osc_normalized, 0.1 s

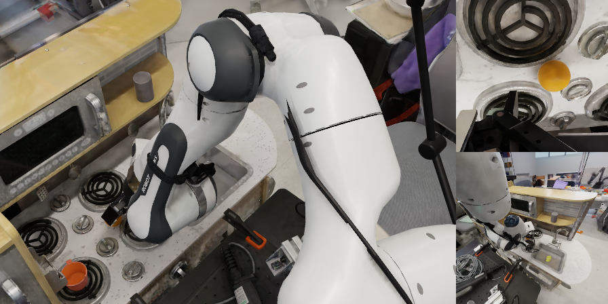R 594 8 83, 41 22 -89, -18 97 15, 88. Camera -49 306 1073, 46 -46 -76, -71 -71 0

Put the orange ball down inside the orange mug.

[0.002, -0.001, -0.004, 0.000, 0.000, 0.000, -0.99]
